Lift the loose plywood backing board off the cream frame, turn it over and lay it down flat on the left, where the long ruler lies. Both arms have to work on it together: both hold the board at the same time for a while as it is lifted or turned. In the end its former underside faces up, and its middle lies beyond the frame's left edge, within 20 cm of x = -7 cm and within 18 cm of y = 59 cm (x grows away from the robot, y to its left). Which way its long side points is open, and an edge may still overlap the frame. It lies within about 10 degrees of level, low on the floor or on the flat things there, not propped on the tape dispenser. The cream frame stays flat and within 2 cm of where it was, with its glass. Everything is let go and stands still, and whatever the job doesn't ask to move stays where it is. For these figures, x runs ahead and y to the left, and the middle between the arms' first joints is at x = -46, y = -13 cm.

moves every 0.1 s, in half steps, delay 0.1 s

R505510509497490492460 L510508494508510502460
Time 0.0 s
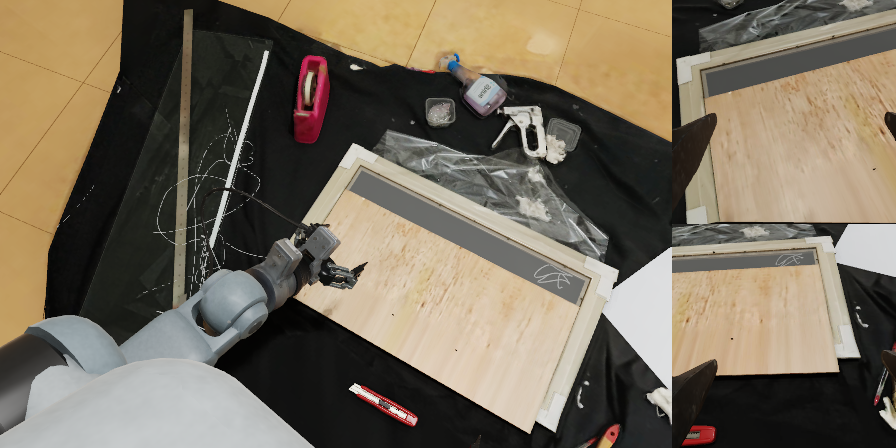C567 R569737254541559570586499450102e500661125 L505739344559558556568500427102e395685241

R509520518496482482460 L520518487517518504460
R509528523495476477460 L526530477520524506460
R505534523495472477468 L527534472520526506469e467488546
R508536524494472475480 L528536469521528508481e471490548
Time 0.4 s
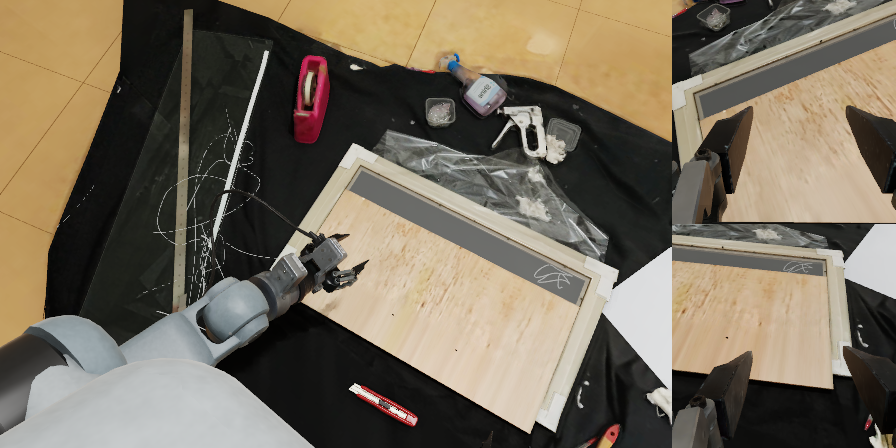C567 R571740258539555574591485462055e508664126 L509742341565553555558512419055e392683245

R506538522491474475490 L528536469523528507491
R504540521492472476500 L528538466522528505500
R502540522494472475500 L525540464521526508500
R502542518493472474500 L524540462521526508500
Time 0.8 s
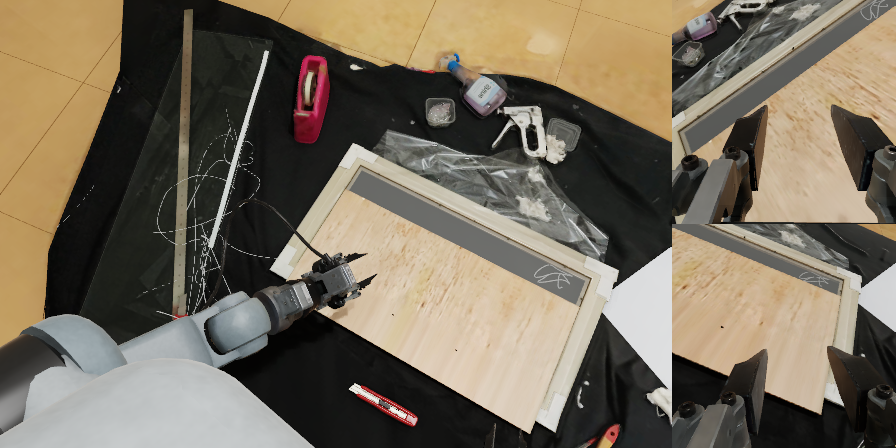C567 R572747263534551579592466483041e519667127 L515748335574547549540529413041e388682253

R499542517492474476500 L525538461523528507500
R501544516492474476500 L522542460523528507500
R501544516494472475500 L520544457523526507500
R501546513493472474500 L519546455523526507500
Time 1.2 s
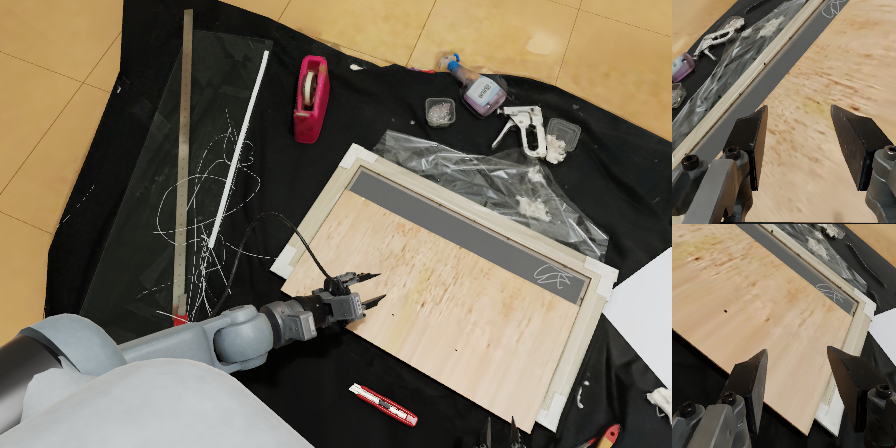C567 R571755267527549583586449503041e528671131 L521755327581542542521546414041e388683259

R500548512493474474500 L518548453520526506500
R498550513494474475500 L517548455523526507500
R499552510492474476500 L513550452523528507500
R500552507491474475500 L512554450521528508500
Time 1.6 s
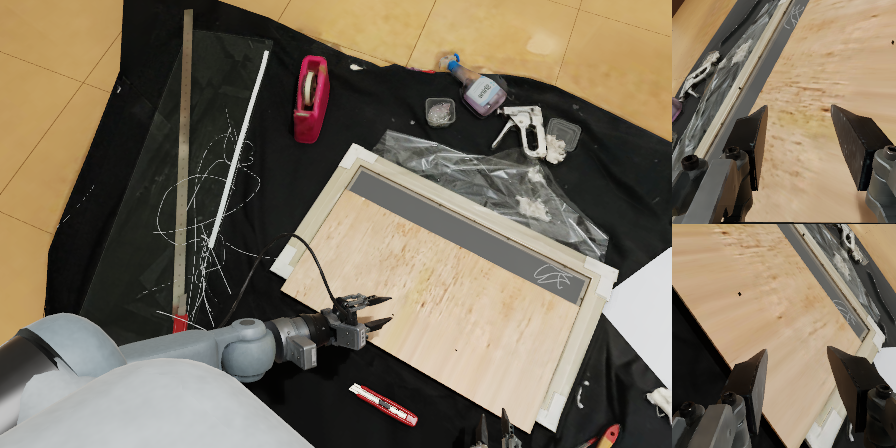C567 R571764270519548586572434521041e536674135 L525764317586539532502561421041e391684263

R497552507493472474500 L510554452523526507500
R498554504494472475500 L509554450523526507500
R501552502494476478500 L507554451520524506500
R502536499496486486500 L504534469512514504500
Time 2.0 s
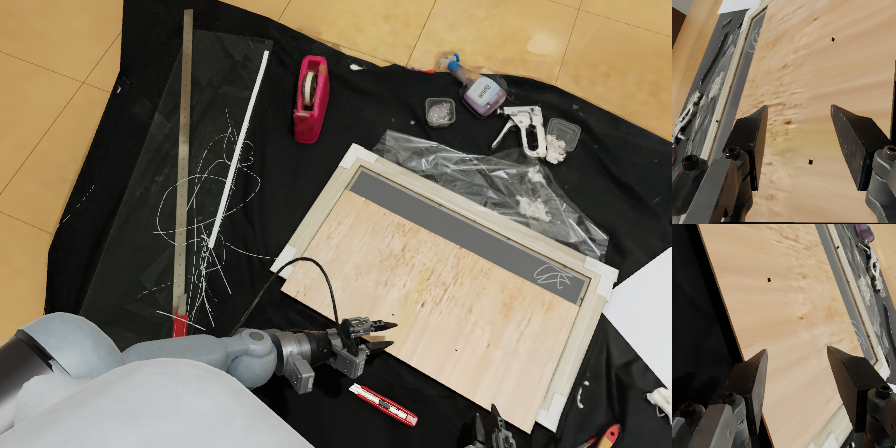C567 R570774272511549587552423537041e542677141 L528774307590538521484574434041e394686267

R502528499495488489500 L503530475509512504500
R498528501495486489500 L504526476511512503500
R501524502498488489500 L502526477508512502500
R502522499499492491500 L502522480508510502500
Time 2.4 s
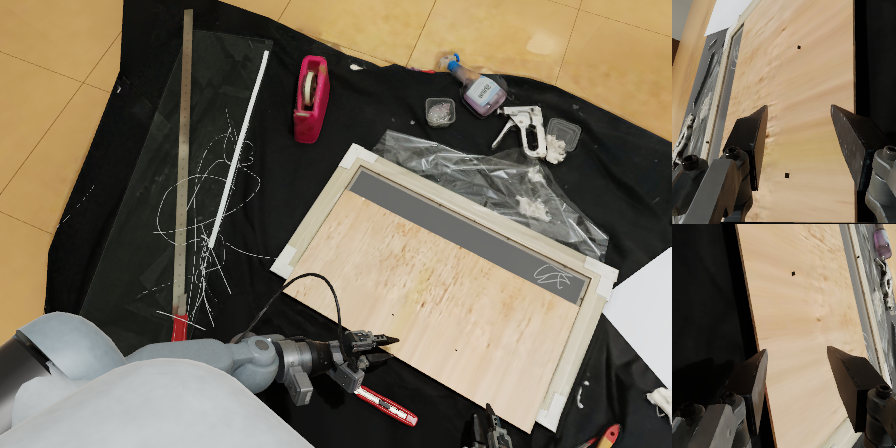C567 R570780272506550586539419544041e545679145 L528780301591539515476579443041e397688269

R501516497499494494500 L502516487506506501500
R498512501498494497500 L502512487503504501500
R498510501498494497500 L503510489504506502500
R500512500499496494500 L503510489506506501500
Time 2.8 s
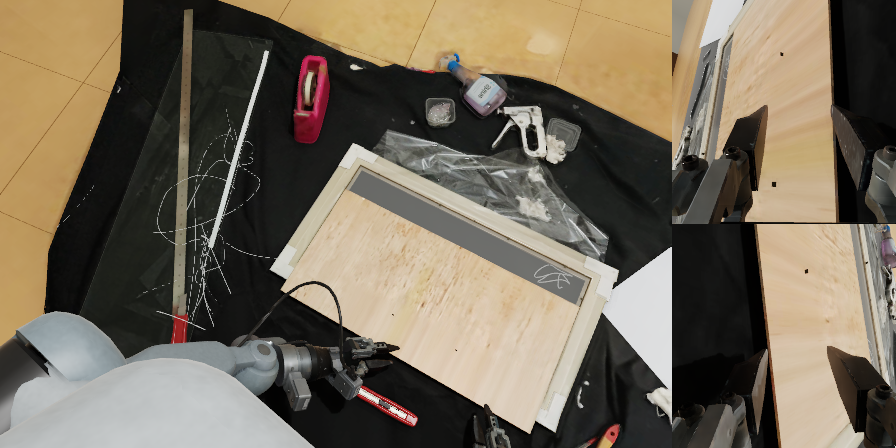C567 R570783272505551586534418547041e547680146 L528783299591539513473580447041e399689270

R500512500499496494500 L504510491504504500500
R500512500500496496500 L500514488503504501500
R501508502501496497500 L501508490503504501500
R497506499 L502504496
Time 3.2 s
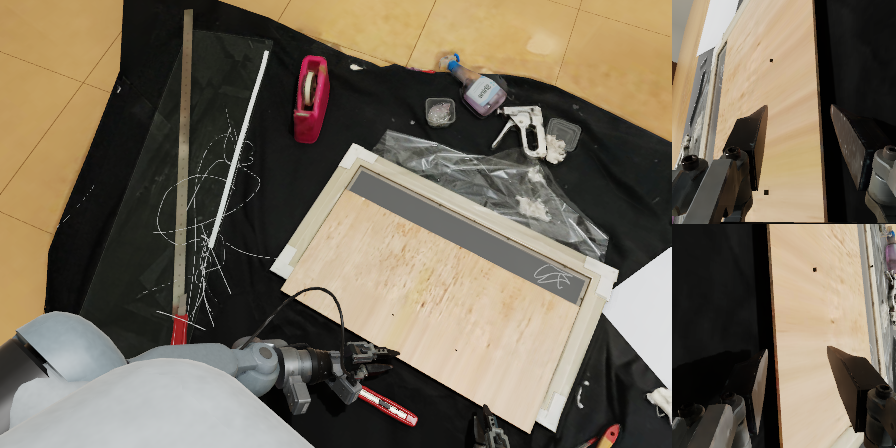C567 R570785272504551586530417548041e547680148 L529785297591539511471582450041e400689271

hold
hold
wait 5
R504514507 L503514505
R507526512497502499500 L506528510500502500500
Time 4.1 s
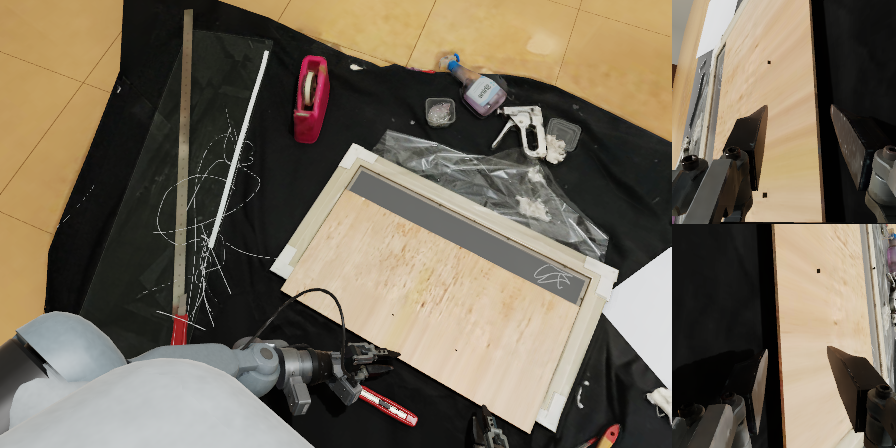C567 R570786272504551586530417548041e548681149 L529786297592539511471582451041e402690271

R513528518 L510530520
R515524521 L510526527
R518514522 L512516528
R515508521 L514510527
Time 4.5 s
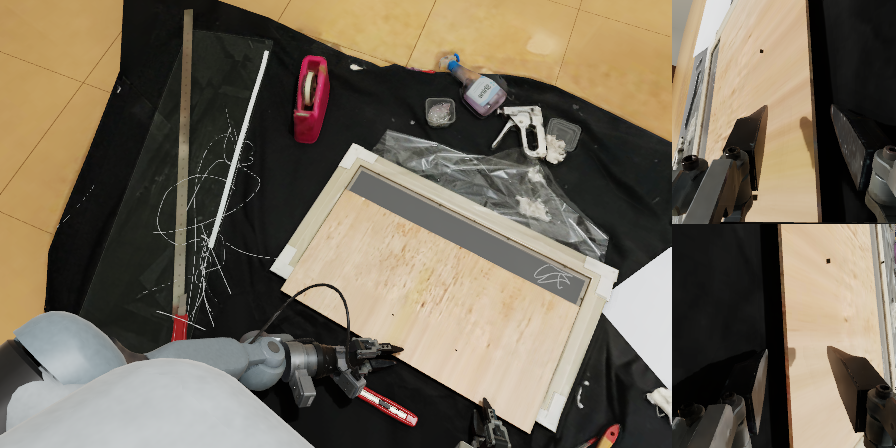C567 R572790276504552585530418548041e548684154 L531790301592539510471582451041e407692273

R513504518 L512504523
R511502517 L510502520
R507502512 L507502515
R506502510 L505500511
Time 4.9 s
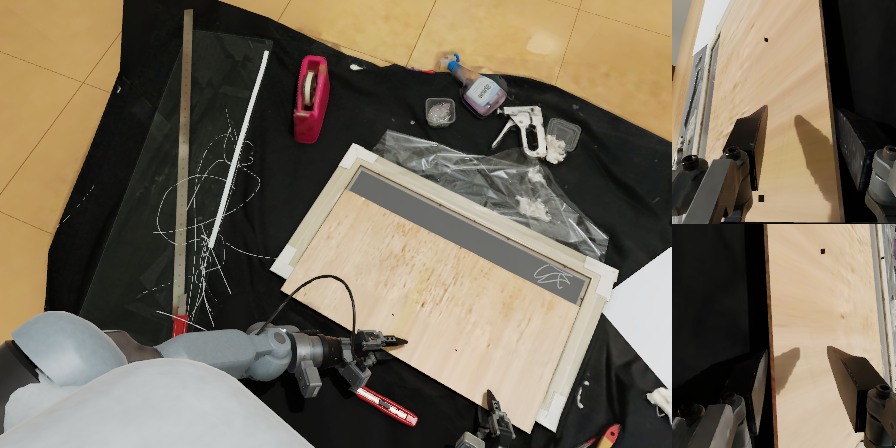C567 R575791280505552585530418548041e549685157 L534791305592539510470582451041e410693275

R503490505 L504486510
R503476505 L504472510
R507446507500500500490 L507444515502500499490
R512426509502500499490 L508424516502500499490
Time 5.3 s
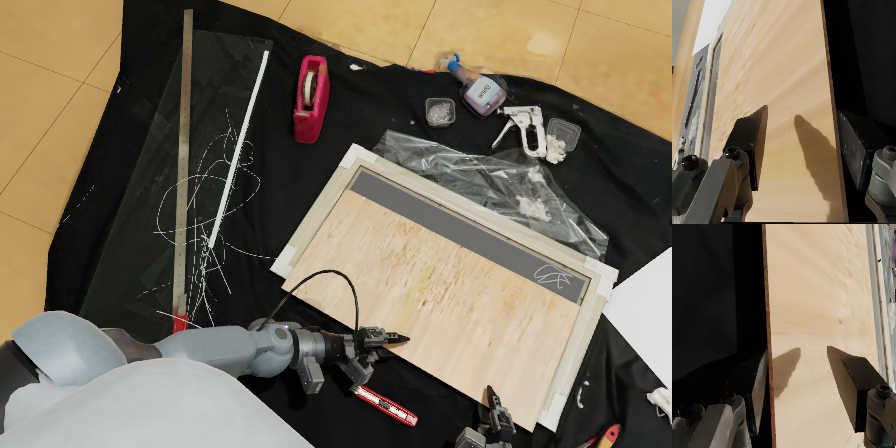C567 R574788281504553585530418549039e549685156 L535788306591540510469582451040e408692276

R515406521503500498483 L515404524501498497483
R515402528502500499488 L520396525500498496488
R519398538503500501486 L524396532500500496486
R522402540503500501492 L526400538501500497491
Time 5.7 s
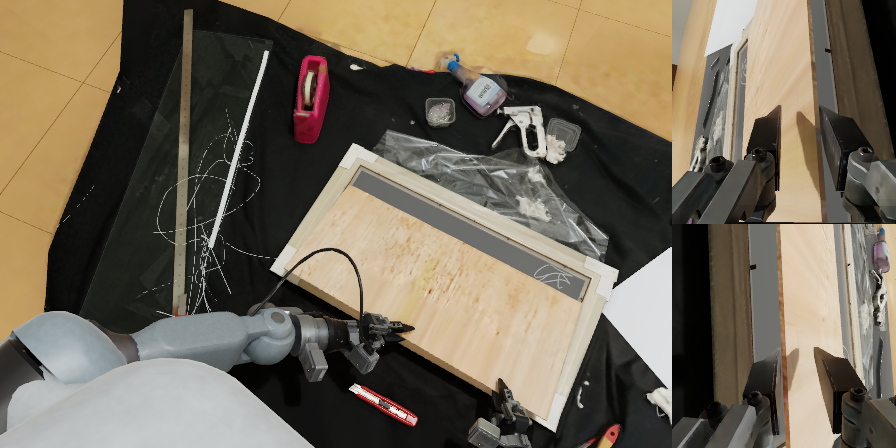C567 R577771285504553585530418549021e553680150 L537772310591540510469581451022e400688278

R522422536502498499491 L524418539502500496491
R521438534503498498494 L523434533502500496495
R515464521502500499486 L514462522500500500487
R511482510500502500489 L507478515502500499488
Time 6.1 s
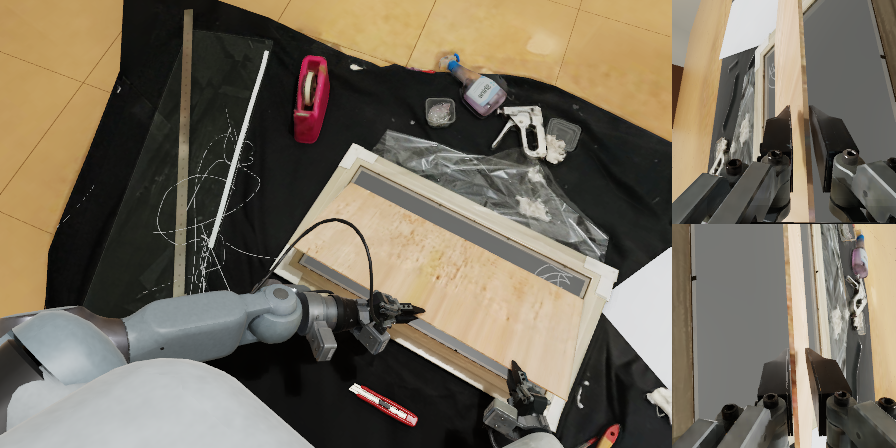C567 R581758292503552585530418549008e556678149 L541758316591540510469582451009e397685281

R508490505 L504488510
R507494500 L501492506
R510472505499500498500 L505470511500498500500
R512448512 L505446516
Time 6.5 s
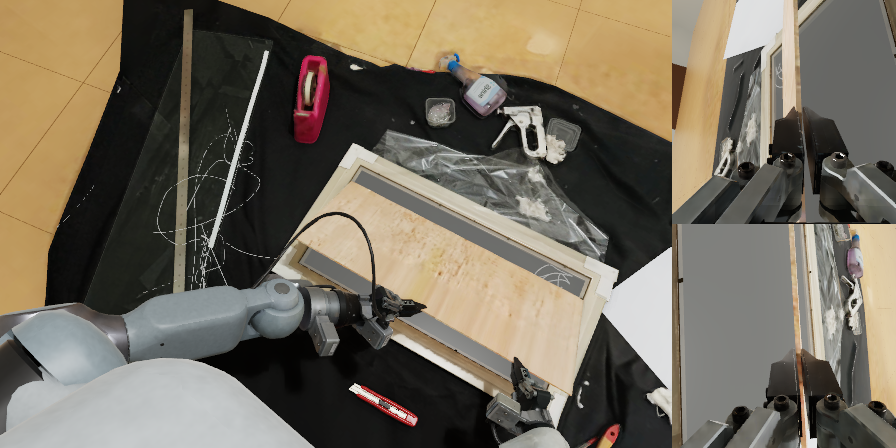C567 R581755293504552585530418549004e557677150 L542755317591540510470582451004e396685282

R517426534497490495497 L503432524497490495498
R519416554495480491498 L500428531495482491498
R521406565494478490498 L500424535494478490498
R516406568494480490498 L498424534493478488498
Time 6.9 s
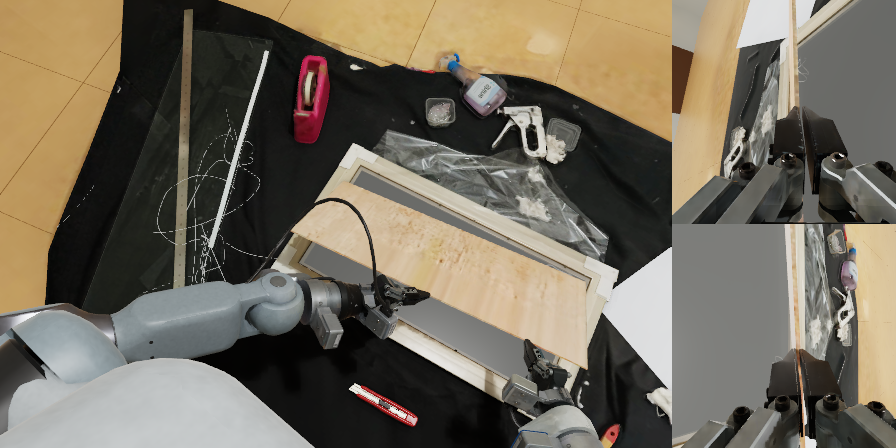C567 R584742300498556583523419555002e564675154 L542744322591537517477581446002e393684280

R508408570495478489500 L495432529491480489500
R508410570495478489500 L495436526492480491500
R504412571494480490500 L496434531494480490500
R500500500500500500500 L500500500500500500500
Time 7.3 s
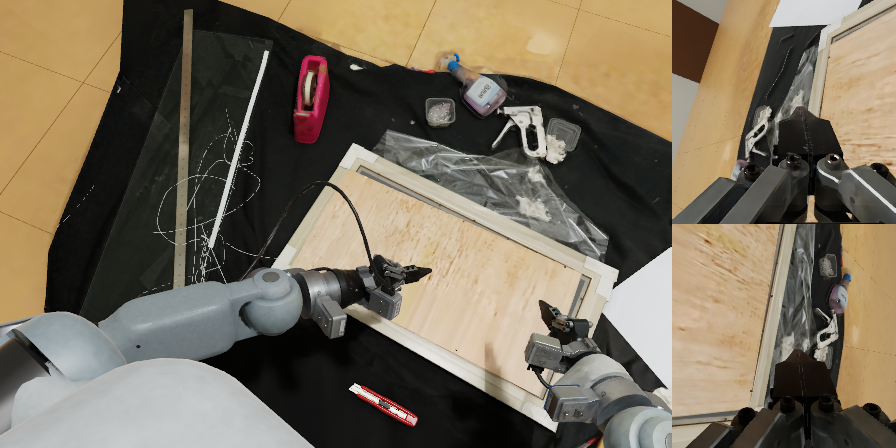C567 R586724314490561579508422561000e574674165 L541730329590532529491579439000e391683276

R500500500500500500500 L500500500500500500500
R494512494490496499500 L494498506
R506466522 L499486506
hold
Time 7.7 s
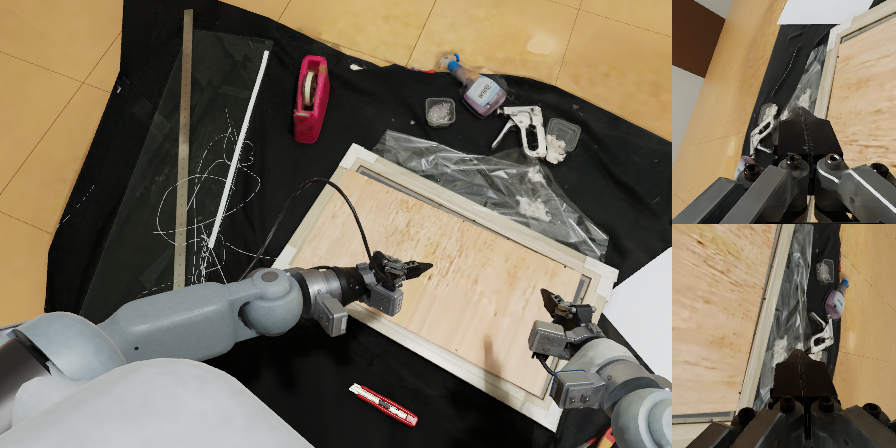C567 R586722316489561578506422562000e576674169 L541729330590532531493579439000e391683275

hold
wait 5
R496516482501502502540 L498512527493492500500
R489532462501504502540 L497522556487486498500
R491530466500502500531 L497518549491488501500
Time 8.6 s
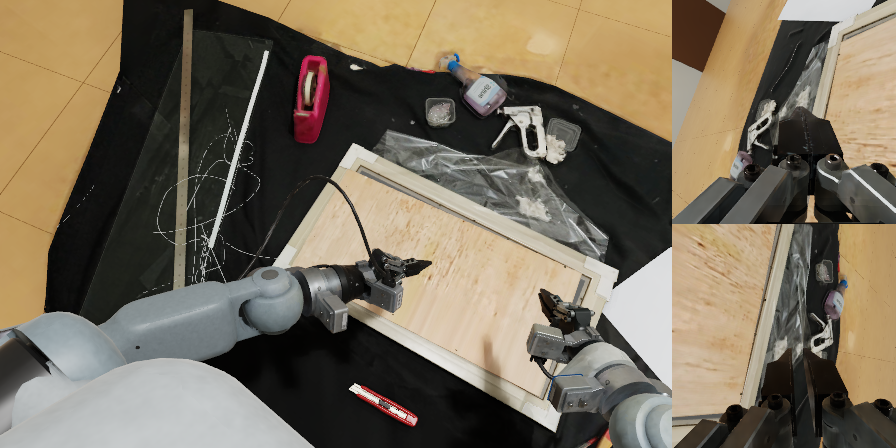C567 R585724313489561579507421562018e575674167 L541730333589532532496576435000e392684275

R490528469501502502512 L496520550491488501500
R491532463 L498524558487486498500
R487546452501504502500 L496530573486482500500
R491526470 L498518546491488501500
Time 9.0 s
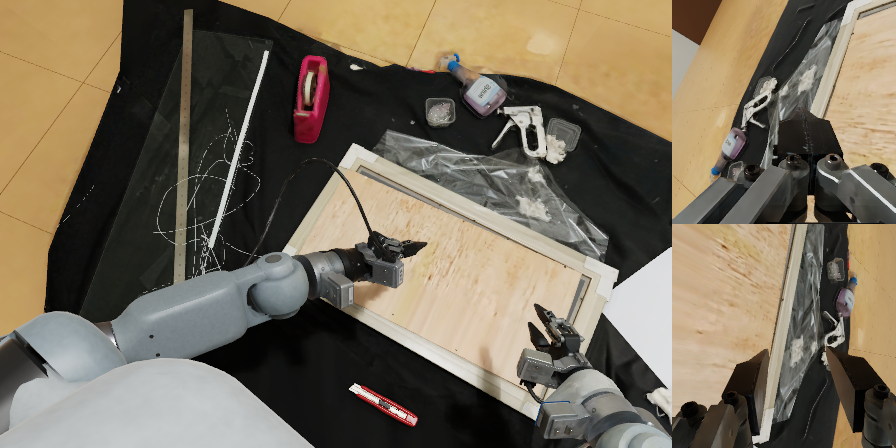C567 R583731306490560579509421561039e572673159 L540735344585535538503570429000e397687275

R490528469 L499520543491490501500
R492532465503504501500 L500528557487486498500
R487548452 L498534572486482500500
R492532468 L497524544491488501500
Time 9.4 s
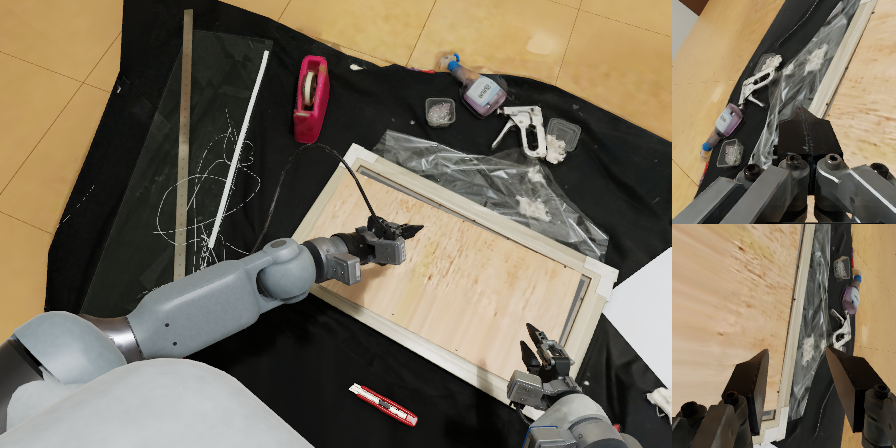C567 R580737299491559580511420559039e569672153 L540740354582539543510563423000e403690276

R495530470501504502500 L499522543491488501500
R492536465 L500532554486486500500
R487554449499504503500 L500536568486482500500
R493534466 L497526544493488500500
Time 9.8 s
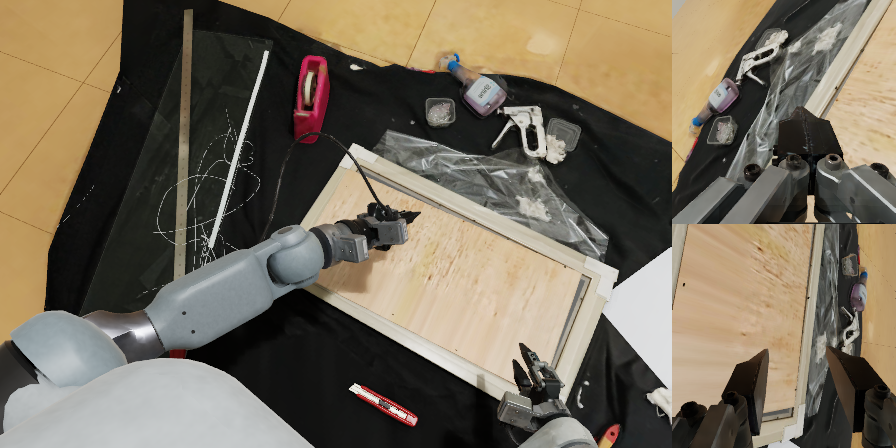C567 R578744292493558581513420558039e565670148 L539745364577543547518556419000e409692278

R493534469498502501500 L502528537491490501500
R492538465503504501500 L503540550486486500500
R488554454 L504540563486482500500
R492538468 L497530542491488501500
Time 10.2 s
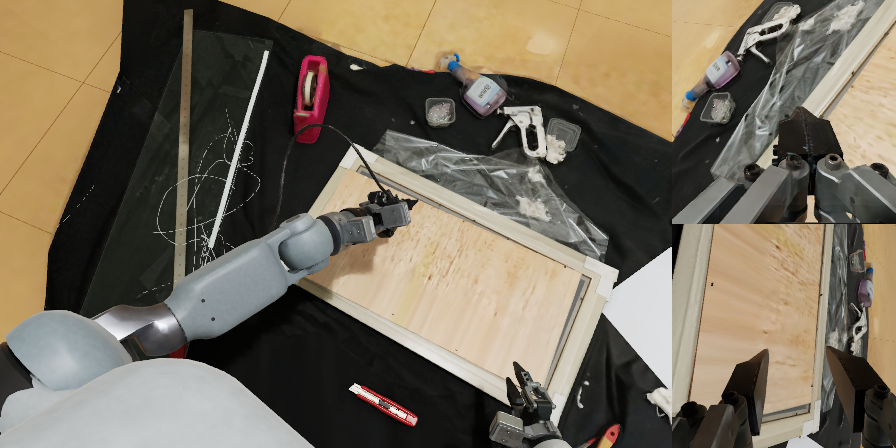C567 R577752285494557582515419557039e563669144 L540752374573547551527549417000e417694280

R490534476499504503500 L502532537490490499500
R490538473 L503544547486484500500
R487552461499504503500 L506550555486482500500
R491534475 L503532536491490501500
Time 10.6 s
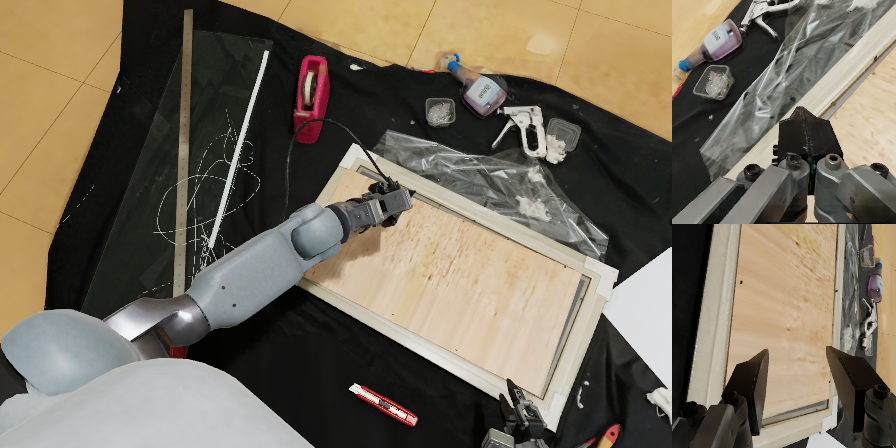C567 R575759279496556583517419556039e560670142 L540760383568551553535541416000e426695283

R489534479501502502500 L501536532488488500500e530496529
R490538476504504502500 L504550540483480499500e546494533
R488544470 L506546536487484501500
R490546473499504503500 L506548529484482501500
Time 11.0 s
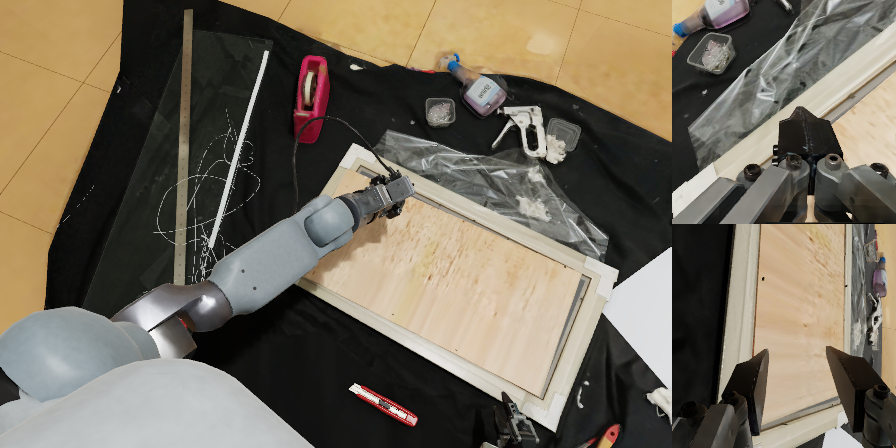C567 R574766274497555583520419555039e557671141 L541768390562556555545533417000e435695288

R492544476502506503500 L504556533478476499500
R490548476500506504500 L506554529476474499500
R491546477500506504500 L504548526477474500500e558482533
R495526489 L502530515487484501500e530486529
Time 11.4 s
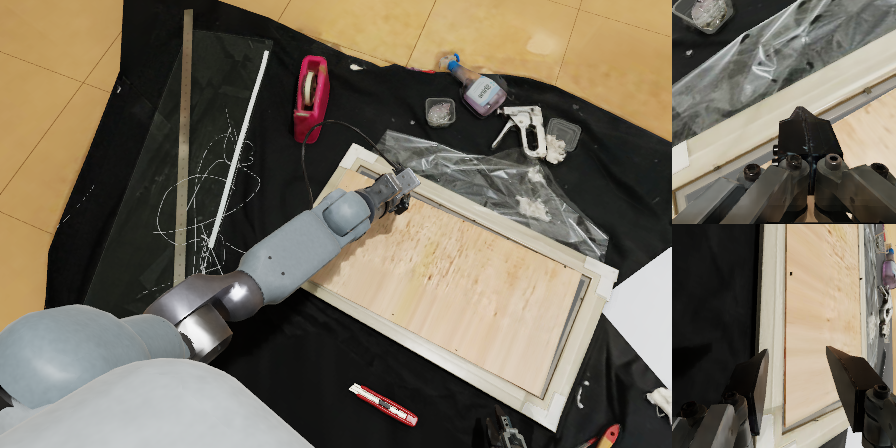C567 R573774270499554584523418553039e553673142 L542778396553564556559519422000e447693292

R495524491501504502500 L501526509487486501500
R496522493 L500530507482482502500
R494522494501504502500 L503520508486484500500
R497520495 L503516508487484498500
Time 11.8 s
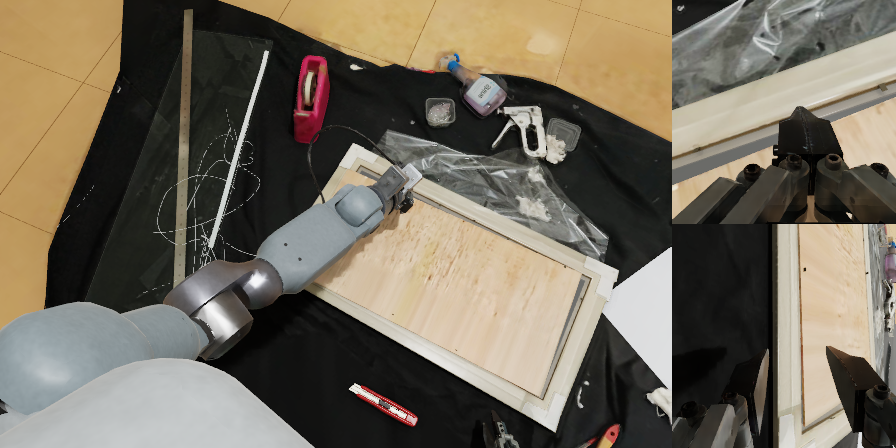C567 R572779268501553585526418551039e551675143 L543784397546570554568511428000e455690296

R496516498501504502500 L498520504486484500500
R499516498 L501516502487486501500e521484522
R500512500501502502500 L500510504491490501500e512486523
R500512500501502502500 L499510506494494501500
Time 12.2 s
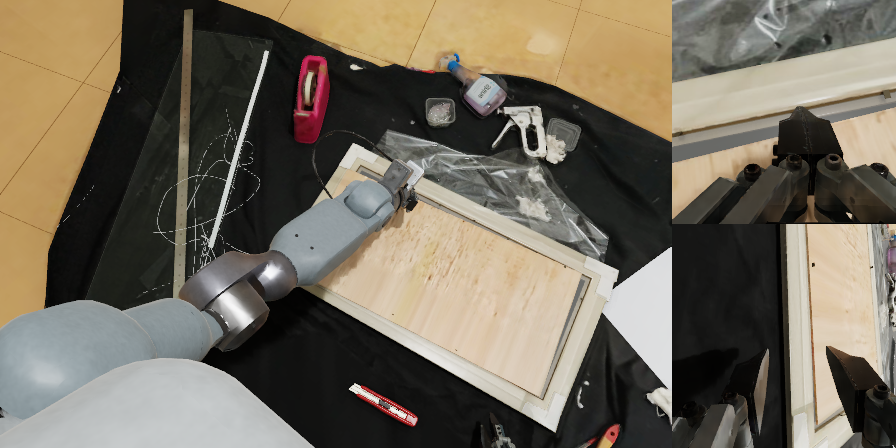C567 R572782267503553585528418550039e549677144 L544787397541575551576503435000e460688299

R497512499501502502500 L493516507491490501500
R496512500502502503500 L498516504491488501500
R498508501 L501508502496494500500
R498504501
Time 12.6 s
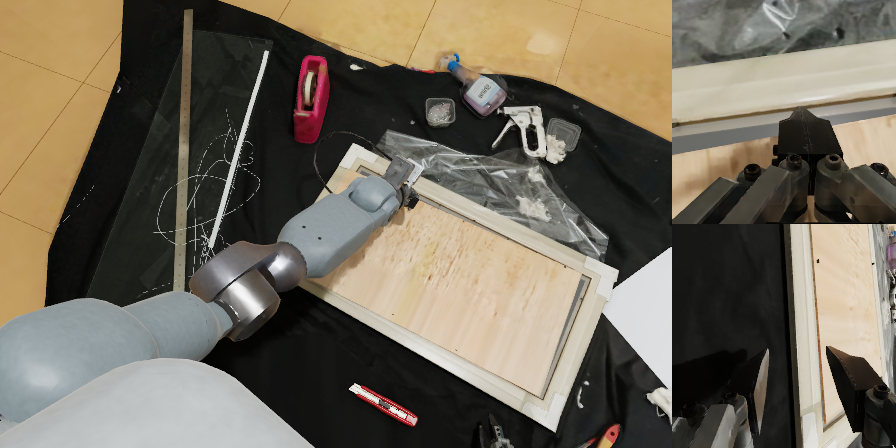C567 R572784267503552585530418549039e549678145 L543790398538578550580500439000e464685301

hold
hold
hold
hold
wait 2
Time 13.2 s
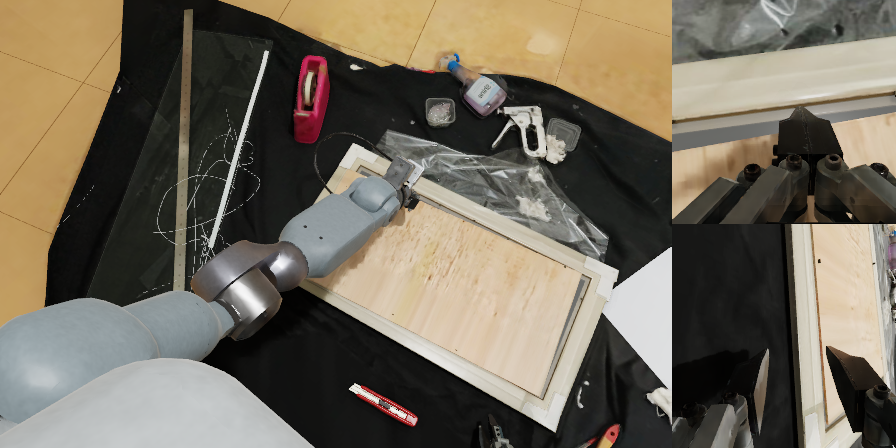C567 R572784267503552585530418549039e548678145 L543790398538578550580500440000e465685302

hold
L501504502
L502510503
L501510502
L502510496
L504512495
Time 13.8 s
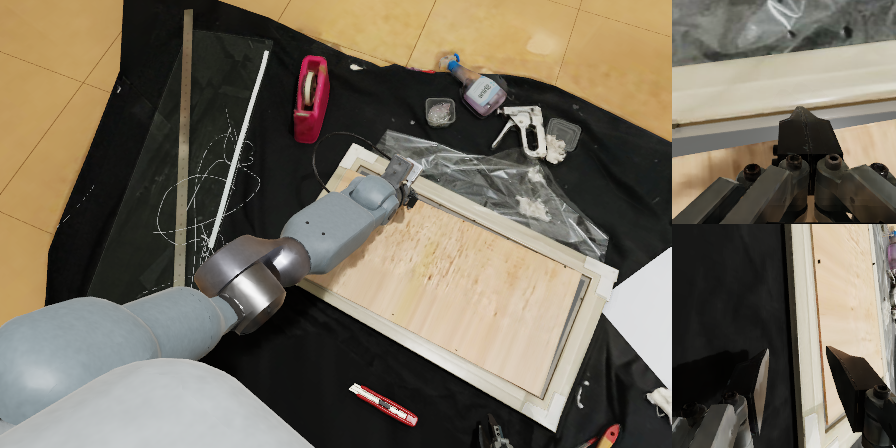C567 R572784267503552585530418549039e548678145 L542791399537578550580500440000e466683303

L504512495
L504512495
L504510495
L503508493
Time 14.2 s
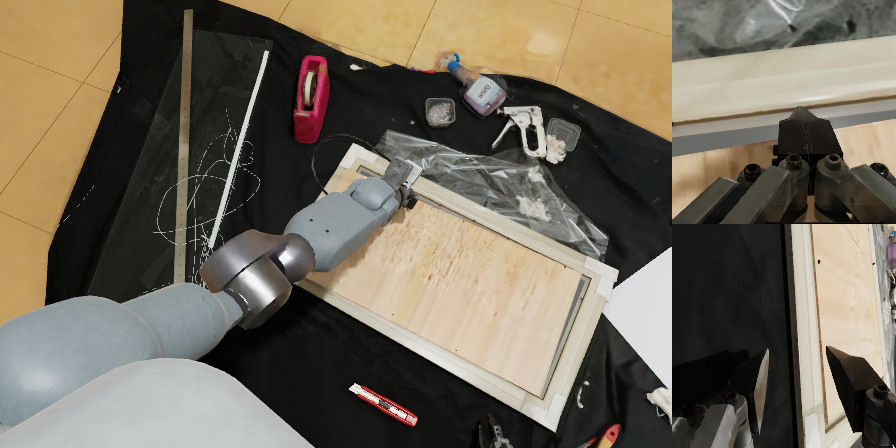C567 R572784267503552586530418549039e548678145 L543793399538578550580500440000e468681305

L503508493
L503506493
L502506492
L502506492
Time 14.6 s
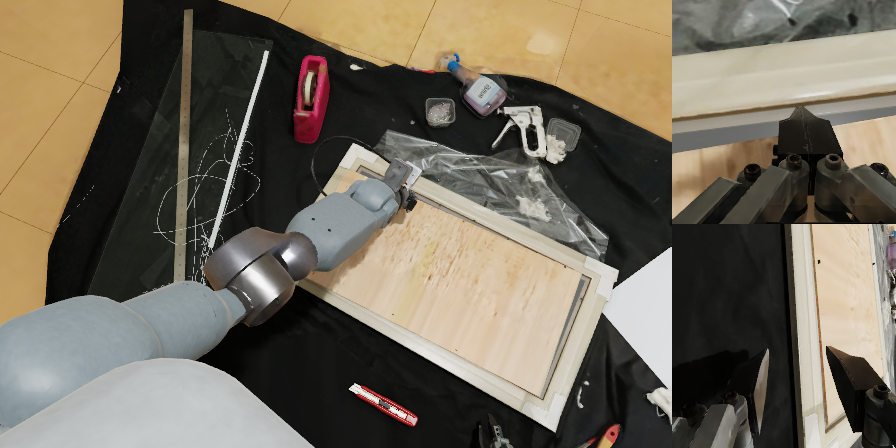C567 R572784267503552586530418549039e548678145 L542794399537578550580500440000e469681306

L502506492e494498506
L501508490e494500506
L495506496
L495506496
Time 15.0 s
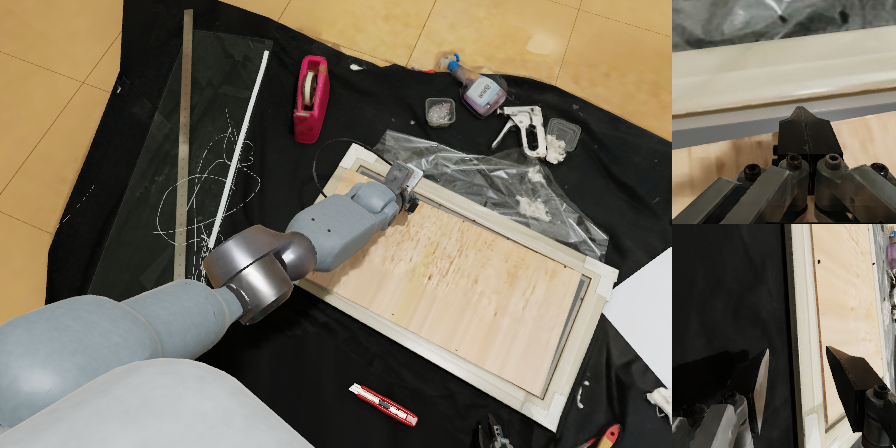C567 R572784267503552586530418549039e548678145 L543795398538578550580500439000e469680306

L496504498
L496504498
L496504498
L496504498
L496504498
L496504498
L500500500
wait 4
L501504494
L501508490
L503510482500504500500
L506512472
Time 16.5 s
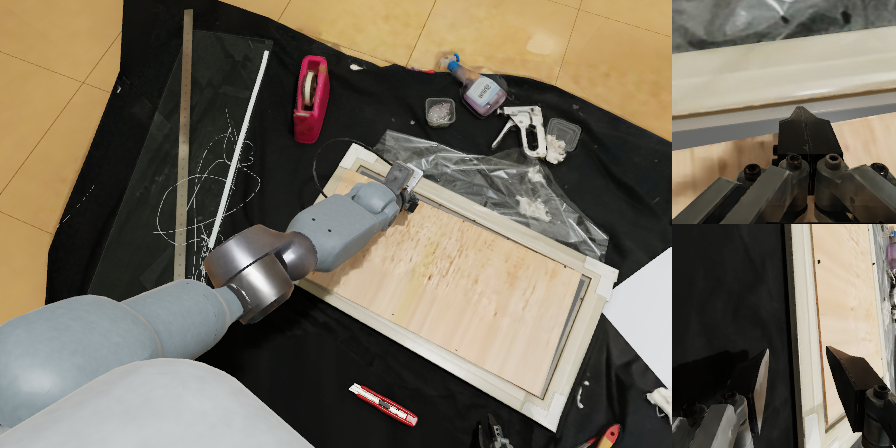C567 R572784267503552586530418549039e548678145 L543795398538578550580500440000e469681306

L513510464498506501500
L519510458497508502500
L525510454495508503500
L529510452494508501500
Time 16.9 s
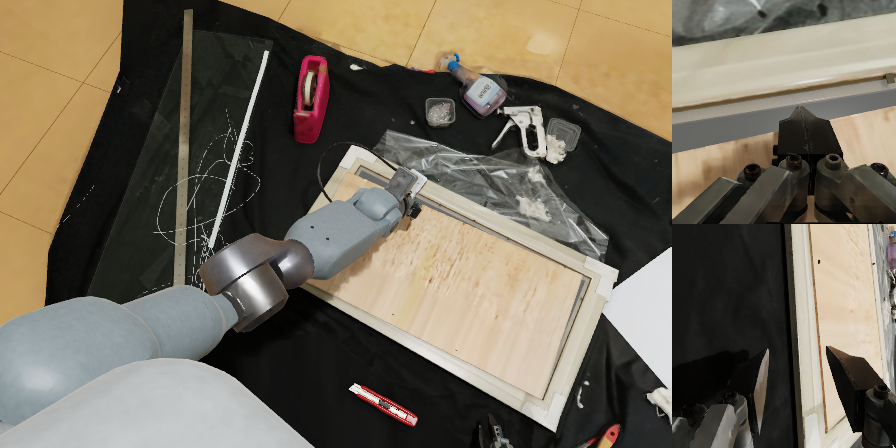C567 R572784267503552586530418549039e548678145 L546795394539578549578501437000e467683304

L521510461496506500500
L513510468498506501500
L515510467497506502500
L517510466496506500500e497500502
